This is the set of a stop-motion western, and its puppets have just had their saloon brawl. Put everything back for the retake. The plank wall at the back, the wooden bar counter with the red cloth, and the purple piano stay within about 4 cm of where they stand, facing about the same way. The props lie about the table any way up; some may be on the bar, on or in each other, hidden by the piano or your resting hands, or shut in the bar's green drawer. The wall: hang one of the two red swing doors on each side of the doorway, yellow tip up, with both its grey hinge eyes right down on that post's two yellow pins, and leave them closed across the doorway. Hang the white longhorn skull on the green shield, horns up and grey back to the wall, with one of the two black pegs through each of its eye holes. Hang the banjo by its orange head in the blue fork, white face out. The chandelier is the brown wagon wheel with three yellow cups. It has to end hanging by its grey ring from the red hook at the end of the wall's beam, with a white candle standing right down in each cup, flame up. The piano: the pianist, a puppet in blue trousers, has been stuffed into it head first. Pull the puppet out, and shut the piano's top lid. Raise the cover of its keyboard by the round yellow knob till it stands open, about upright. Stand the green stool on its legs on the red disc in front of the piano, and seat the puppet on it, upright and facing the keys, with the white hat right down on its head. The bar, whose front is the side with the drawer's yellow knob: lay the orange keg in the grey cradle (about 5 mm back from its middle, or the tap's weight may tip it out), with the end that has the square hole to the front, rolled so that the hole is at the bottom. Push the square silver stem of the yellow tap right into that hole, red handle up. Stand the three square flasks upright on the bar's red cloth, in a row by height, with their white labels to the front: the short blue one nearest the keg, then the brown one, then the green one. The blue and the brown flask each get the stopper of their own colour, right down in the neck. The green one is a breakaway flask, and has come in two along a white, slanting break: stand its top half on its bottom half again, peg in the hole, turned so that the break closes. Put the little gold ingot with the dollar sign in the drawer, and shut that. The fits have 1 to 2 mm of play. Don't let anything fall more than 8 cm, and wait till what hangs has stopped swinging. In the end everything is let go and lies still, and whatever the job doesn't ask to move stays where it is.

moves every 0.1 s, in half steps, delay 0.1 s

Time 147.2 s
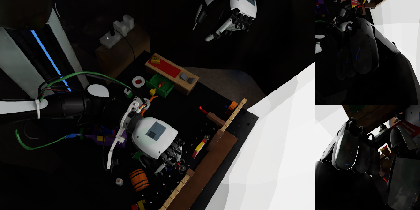C561 R508646288552585497428546551000 L535615377416549477529504404053

L497506510
L499500506
hold
hold
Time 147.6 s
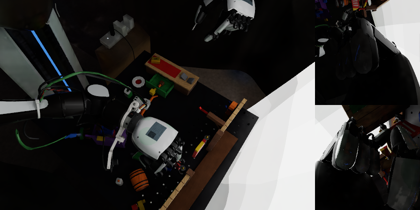C561 R508646288552585497428546551000 L535616379418552478528504404053

hold
R512498506
R522496513
R527496522
R527500529
R529502528
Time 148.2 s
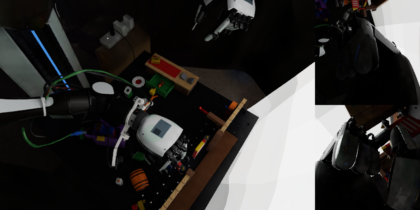C561 R511646290553585497428547551000 L535616379418552478528503404053

R529504525
R524502522503496500500
R521502514
R519500508
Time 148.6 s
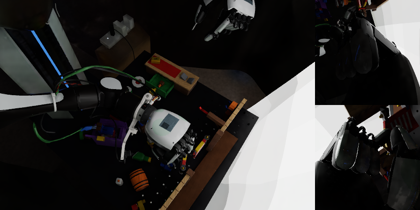C561 R516646293553585498428546551000 L535616379418552478528503404053

R516502505
R515502506
R514502505
R517502502
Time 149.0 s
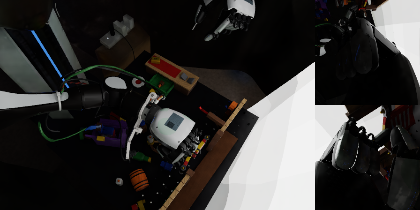C561 R519646294553585498428546551000 L535616379418552478528503404053

R511500502
R504500502
hold
hold
